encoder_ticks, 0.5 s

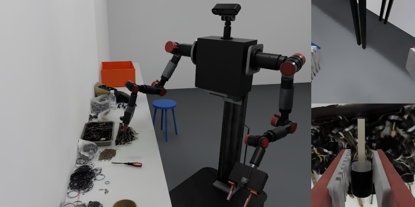R joints 107 -68 -85 -90 9 99 46, 395 -505 76, 15 -21 -97, -81 -59 1, 17. L joints -79 -89 103 -101 17 44 -20, 548 396 81, 75 2 -67, 0 -100 -2, 70. Torso joints 661. Base. Camera 1478 795 872, -68 -64 -34, -69 73 0
3263,1274,1085,1025,2148,3171,2570,17,1152,1038,3225,897,2244,2544,1824,70,661,0,0,2048

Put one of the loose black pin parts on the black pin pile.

3257,1271,1085,1062,2147,3122,2568,0,1152,1038,3225,897,2244,2544,1824,70,661,0,0,2048
